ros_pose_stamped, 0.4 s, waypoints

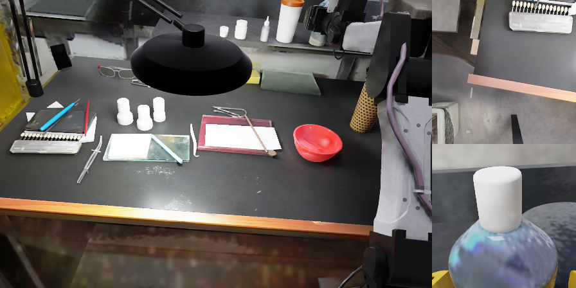R 686 -467 248, 97 -22 -10, -22 -97 -2, 66. L 276 359 303, 45 0 -89, -1 -100 -1, 94. Camera -145 3 484, 75 -17 -63, -16 -98 8
right_pose: {position: {x: 0.6856, y: -0.4674, z: 0.2479}, orientation: {x: 0.736, y: -0.088, z: 0.668, w: 0.069}}
right_gripper: {position: 0.0663}
left_pose: {position: {x: 0.2758, y: 0.3585, z: 0.3030}, orientation: {x: -0.973, y: 0.004, z: -0.232, w: 0.003}}
left_gripper: {position: 0.0940}

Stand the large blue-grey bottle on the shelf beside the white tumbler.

right_pose: {position: {x: 0.6670, y: -0.4630, z: 0.2753}, orientation: {x: 0.737, y: -0.095, z: 0.666, w: 0.067}}
right_gripper: {position: 0.0676}
left_pose: {position: {x: 0.2759, y: 0.3584, z: 0.3032}, orientation: {x: -0.972, y: 0.005, z: -0.233, w: 0.002}}
